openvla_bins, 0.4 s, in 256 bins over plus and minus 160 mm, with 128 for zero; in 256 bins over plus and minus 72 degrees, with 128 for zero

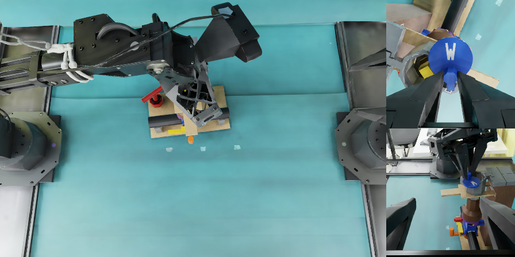R 234 -55 405, -99 4 15, 0 -96 27, 60. L 2 -68 532, 21 11 97, 51 84 -20, 11. Camera 784, -2 -26 -96

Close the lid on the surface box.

128 128 128 128 128 128 226 126 126 129 127 123 104 0
